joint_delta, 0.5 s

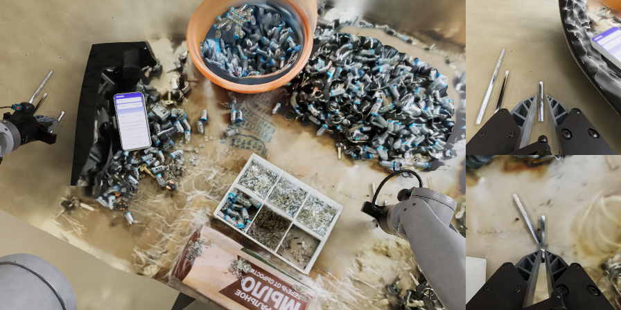R joints -23 -37 -11 -81 124 42 -37, 436 -284 15, 12 0 -99, 1 -100 0, 5. L joints 135 -23 -102 -71 -62 9 -19, 295 599 18, 62 5 -79, 3 -100 -4, 14. Camera 161 -11 953, 27 13 -95, 44 -90 0

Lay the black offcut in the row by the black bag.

R556570539340632482414495 L748458135345508649444501
